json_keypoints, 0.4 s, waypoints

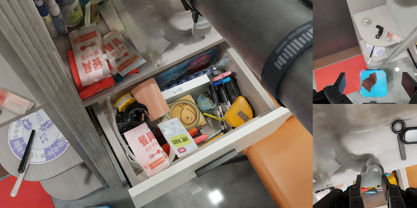R 757 -207 293, -11 3 -99, 5 -100 -4, 34. L 373 370 644, 50 3 -86, 3 -100 -2, 88. Camera 304 -33 891, 40 -6 -92, -15 -99 0
{"right": {"points": [770.0, -211.2, 412.7, 755.7, -180.2, 294.5, 758.6, -234.3, 292.4]}, "left": {"points": [312.8, 366.2, 747.5, 374.5, 316.7, 642.4, 371.3, 424.1, 645.0]}}

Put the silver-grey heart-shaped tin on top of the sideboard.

{"right": {"points": [787.0, -211.0, 404.5, 773.3, -197.6, 285.6, 774.7, -217.5, 284.9]}, "left": {"points": [312.8, 366.3, 747.5, 374.5, 316.7, 642.5, 371.3, 424.2, 645.0]}}
